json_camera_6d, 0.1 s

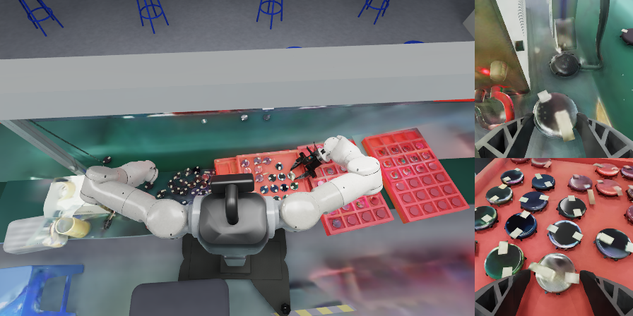R 300 85 1267, -66 55 51, -35 -82 44, 52. L -607 137 1307, -71 26 66, 12 -88 47, 39. Camera 1253, 0 -46 -89
{"right": {"position": [0.300, 0.085, 1.267], "rotation": [-0.663, -0.111, -0.740, -0.355, -0.825, 0.441], "gripper": 0.052}, "left": {"position": [-0.607, 0.137, 1.307], "rotation": [-0.697, -0.409, -0.589, 0.119, -0.876, 0.467], "gripper": 0.039}}

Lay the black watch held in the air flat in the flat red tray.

{"right": {"position": [0.295, 0.073, 1.251], "rotation": [-0.661, -0.100, -0.743, -0.354, -0.832, 0.427], "gripper": 0.052}, "left": {"position": [-0.597, 0.117, 1.282], "rotation": [-0.692, -0.429, -0.580, 0.160, -0.875, 0.457], "gripper": 0.000}}
